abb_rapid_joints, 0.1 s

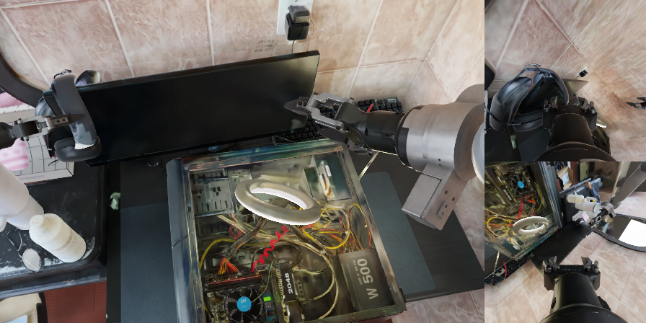R joints -55 -61 51 128 39 12 -19, 422 -73 534, 66 45 -59, 17 68 71, 79. L joints 128 40 -41 -53 -133 22 79, 627 334 367, 41 -86 -30, -54 -49 68, 70. Camera 103 76 984, 50 -9 -86, -17 -99 0
T_ROB_R: MoveAbsJ [-55.2,-61.1,50.8,127.9,39.4,11.5,-19.2], vmax, fine, tool0;
T_ROB_R: g_MoveTo 79.4;
T_ROB_L: MoveAbsJ [128.3,39.9,-40.6,-52.8,-133.0,21.8,78.7], vmax, fine, tool0;
T_ROB_L: g_MoveTo 69.9;

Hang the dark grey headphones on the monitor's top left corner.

T_ROB_R: g_MoveTo 80.2;
T_ROB_L: MoveAbsJ [126.5,36.8,-41.5,-52.5,-129.0,23.3,79.6], vmax, fine, tool0;
T_ROB_L: g_MoveTo 70.1;
